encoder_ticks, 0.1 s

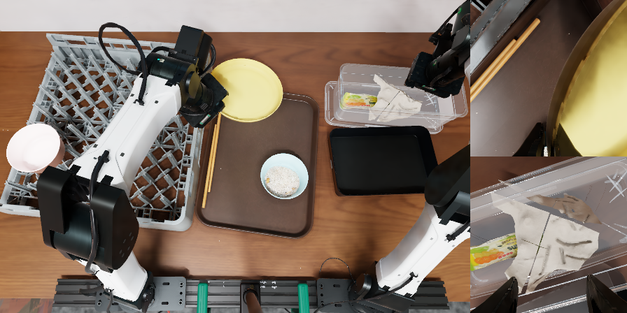R joints -16 124 117 -66 1 5, 471 -396 161, 29 -9 -95, -37 -93 -2, 45. L joints -18 108 92 -55 14 -60, 404 81 160, 24 -31 -92, 60 -70 39, 6. Camera 60 35 792, 34 1 -94, 1 -100 0
1863,3461,3382,1301,2055,2104,45,1839,3280,3094,1422,2207,1369,6

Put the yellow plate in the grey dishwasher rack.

1928,3351,3238,1270,2029,2056,45,1960,3178,2977,1468,2203,1397,0
